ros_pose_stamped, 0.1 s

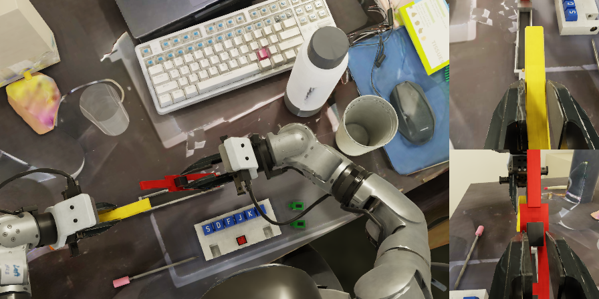R 250 39 120, 0 100 -9, 100 0 0, 14. L 238 174 79, 0 -79 -61, -100 -1 1, 18. Camera 108 26 984, 19 -6 -98, -30 -95 0
right_pose: {position: {x: 0.2497, y: 0.0389, z: 0.1195}, orientation: {x: -0.525, y: -0.521, z: -0.476, w: 0.476}}
right_gripper: {position: 0.0139}
left_pose: {position: {x: 0.2378, y: 0.1743, z: 0.0785}, orientation: {x: 0.638, y: -0.631, z: 0.310, w: 0.314}}
left_gripper: {position: 0.0176}

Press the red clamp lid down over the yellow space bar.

right_pose: {position: {x: 0.2494, y: 0.0269, z: 0.1250}, orientation: {x: -0.497, y: -0.485, z: -0.509, w: 0.509}}
right_gripper: {position: 0.0000}
left_pose: {position: {x: 0.2464, y: 0.1494, z: 0.0657}, orientation: {x: 0.633, y: -0.638, z: 0.301, w: 0.318}}
left_gripper: {position: 0.0032}
